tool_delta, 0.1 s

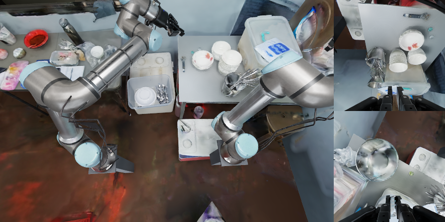R 825 678 627, 0 100 0, -88 0 -47, 12. L 70 642 699, 76 64 4, -5 1 100, 12. Camera 1076, -1 92 38, 100 1 0

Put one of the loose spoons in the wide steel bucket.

R611465506500500521488 L500500500500500500501
